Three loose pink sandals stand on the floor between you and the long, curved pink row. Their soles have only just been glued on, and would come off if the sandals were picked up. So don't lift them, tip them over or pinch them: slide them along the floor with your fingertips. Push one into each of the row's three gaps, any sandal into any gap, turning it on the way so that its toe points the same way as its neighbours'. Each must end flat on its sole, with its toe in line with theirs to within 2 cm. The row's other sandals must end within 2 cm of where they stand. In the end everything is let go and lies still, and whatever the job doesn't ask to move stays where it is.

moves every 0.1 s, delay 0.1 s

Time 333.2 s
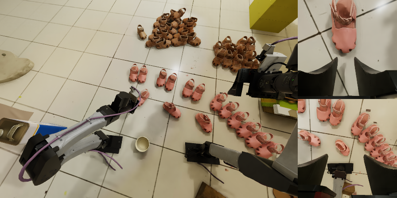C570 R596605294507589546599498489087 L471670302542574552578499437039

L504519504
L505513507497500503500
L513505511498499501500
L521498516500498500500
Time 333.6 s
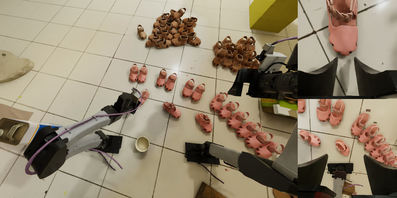C570 R596605294507589546599498489087 L471676302540577549578499437039

L521492517502497499500
L523489517503493498500
L521491517502489498500
L521491518502487498500
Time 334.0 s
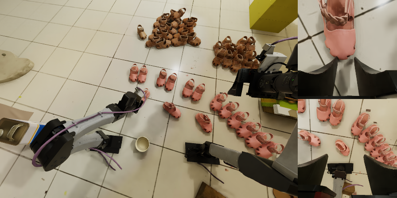C570 R596605294507589546599498489087 L476676304539578549579499438039

L516491517502488498500
L513491516503489498500
L512493515503490499500
L514493515502490499500
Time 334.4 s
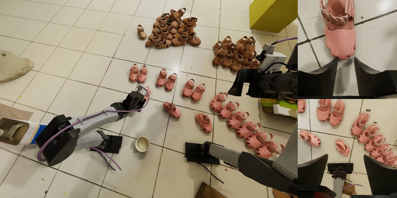C570 R596605294507589546599498489087 L479676305535578553584500445039

L515493516502490499500
L514493516502490498500
L512495514502491499500
L509495511502493499500
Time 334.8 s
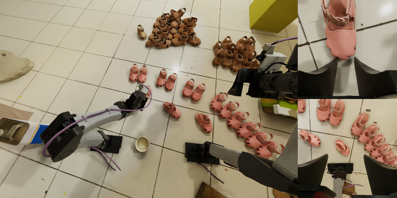C570 R596605294507589546599498489087 L482676308532577555587499451039

L508494510502495499500
L507493509502496499500
L507493509502496499500
L507494509502497500500
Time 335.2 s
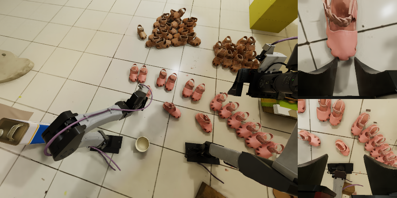C570 R596605294507589546599498489087 L482676308530577556588499453039

L508494509502497500500
L506495507
L503497504
hold
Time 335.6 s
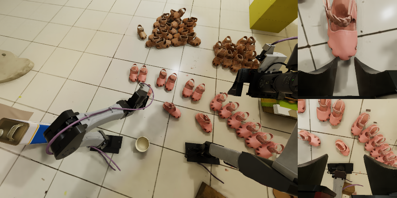C570 R596605294507589546599498489087 L484675310529576558589500455039

hold
hold
hold
hold
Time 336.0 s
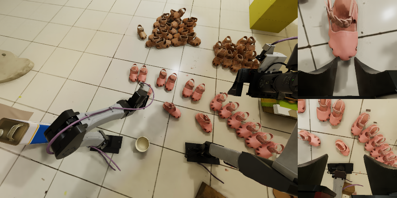C570 R596605294507589546599498489087 L484675310529576558590500456039

L504499502
L508498504
L513497508500497499500
L516498510500493499500
L515499512500489499500
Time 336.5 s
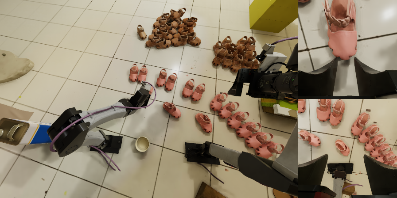C570 R596605294507589546599498489087 L488674312528576558590500457039

L512500512500487499500
L508499511501487499500
L505500510501489499500
L502501510501491500500
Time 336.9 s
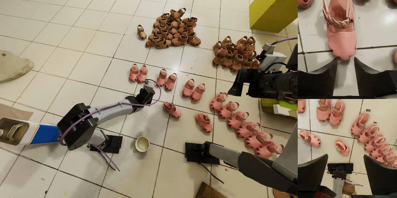C570 R596605294507589546599498489087 L492674316521576561594500467039

L501501510501493500500
L501502509501494500500
L501502509500494500500
L500502507500495500500
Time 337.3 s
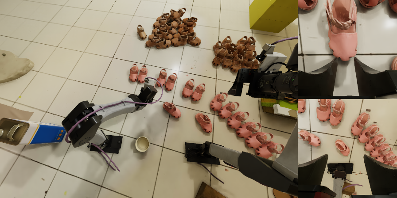C570 R596605294507589546599498489087 L493674318517576563596500473039

L499502505500496500500
L498502503
L498502502
L498501502
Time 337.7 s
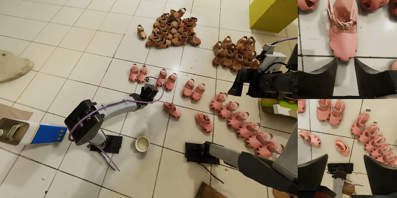C570 R596605294507589546599498489087 L494675319516576563597500475039

L497501501
L498501501
L498501501
L498501501
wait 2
L501499503
L503497507
L505497513500499500500
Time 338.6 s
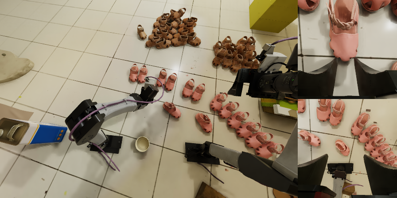C570 R596605294507589546599498489087 L494675320515576563597501476039

L506497518500498500500
L503499521
L501499520
L500499517
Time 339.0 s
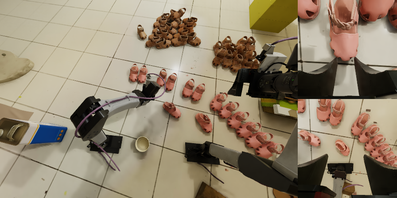C570 R596605294507589546599498489087 L496674326514576564598500479039

L500500511
L500501508
L500502507500503500500
L500502509500504500500
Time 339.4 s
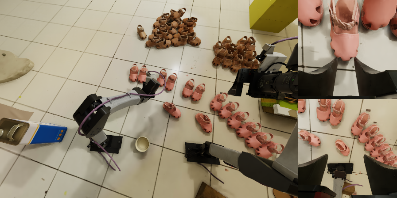C570 R596605294507589546599498489087 L496674329513576564598501480039

L500502510500504500500
L500501511499504499500
L501501510500504499500
L501500507500504499500
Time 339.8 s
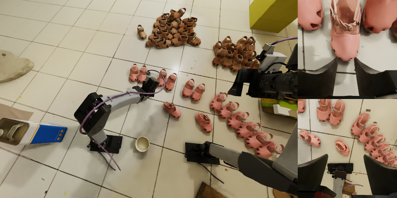C570 R596605294507589546599498489087 L495675332514576564598501478039

L502501503500504500500
L502500502500503500500
L502500502
L502500502
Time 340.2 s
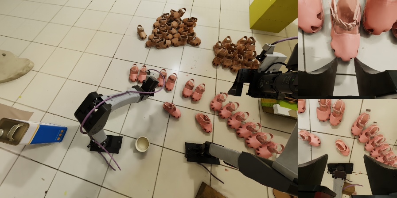C570 R596605294507589546599498489087 L495675332514576563597501477039

L501500502
hold
hold
hold
